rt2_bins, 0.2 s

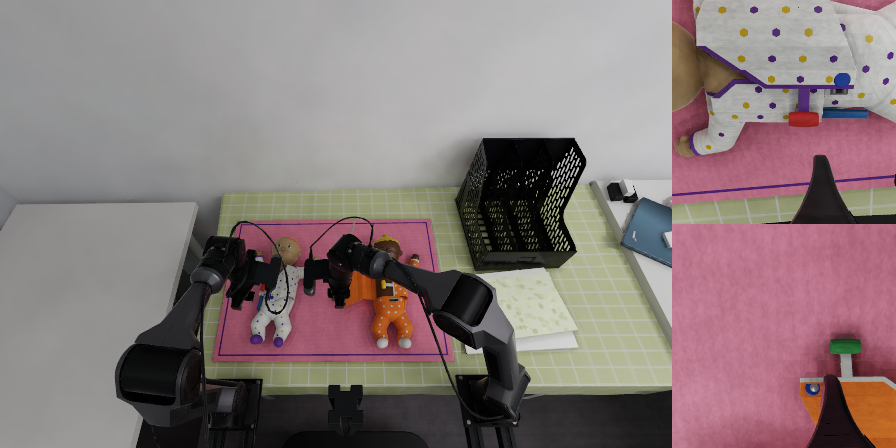R 256 50 77, 3 11 -99, 100 -2 2, 38. L 242 262 120, 2 1 -100, -99 15 -2, 40. Camera -85 37 934, 53 1 -85, -2 -100 -2

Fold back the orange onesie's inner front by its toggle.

0 130 108 133 128 128 128 159 128 128 128 128 128 128 152
